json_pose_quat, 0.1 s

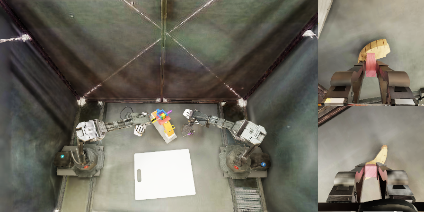R 282 -227 59, 29 -17 -94, -52 -85 -1, 16. L 205 153 59, 10 33 -94, -95 32 1, 16. Camera -210 14 1247, 44 1 -90, 1 -100 0
{"right": {"position": [0.282, -0.227, 0.059], "rotation": [0.042, 0.949, -0.266, 0.165], "gripper": 0.016}, "left": {"position": [0.205, 0.153, 0.059], "rotation": [0.137, -0.573, 0.801, 0.107], "gripper": 0.016}}

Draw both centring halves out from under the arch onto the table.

{"right": {"position": [0.284, -0.228, 0.052], "rotation": [0.048, 0.950, -0.259, 0.169], "gripper": 0.000}, "left": {"position": [0.205, 0.154, 0.055], "rotation": [0.140, -0.574, 0.799, 0.107], "gripper": 0.000}}
